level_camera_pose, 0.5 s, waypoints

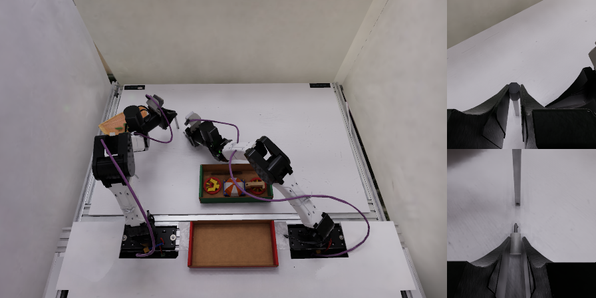R -176 935 635, -74 27 61, 64 0 77, 16. L -228 832 677, 66 10 75, 75 1 -66, 14. Camera 937, -1 86 51, 100 1 0
R456734409426527561564500577016 L443708419566510575575501434014

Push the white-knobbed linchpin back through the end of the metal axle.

R456735408426528561564500577000 L443709419566512574575499433000
